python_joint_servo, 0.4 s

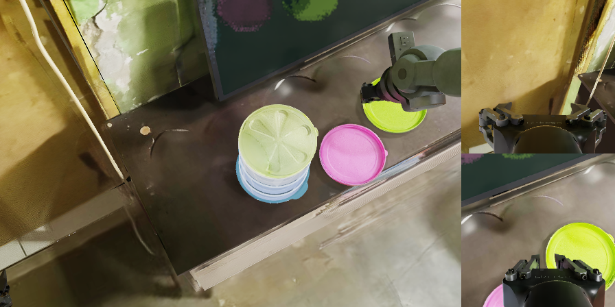R joints 32 31 -121 85 136 -11 21, 477 -495 50, 33 -11 -94, -34 -94 0, 26. L joints 116 -43 -60 -125 -50 33 5, 419 346 228, 78 -21 -58, -26 -97 0, 102. Camera 108 32 1093, 34 -17 -92, -44 -90 0
right.servo_j([0.555, 0.538, -2.111, 1.480, 2.378, -0.201, 0.360])
right.gripper.move(0.026)
left.servo_j([2.021, -0.748, -1.044, -2.190, -0.877, 0.579, 0.080])
left.gripper.move(0.102)

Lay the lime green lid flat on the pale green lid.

right.servo_j([0.455, 0.591, -2.094, 1.411, 2.398, -0.158, 0.318])
right.gripper.move(0.022)
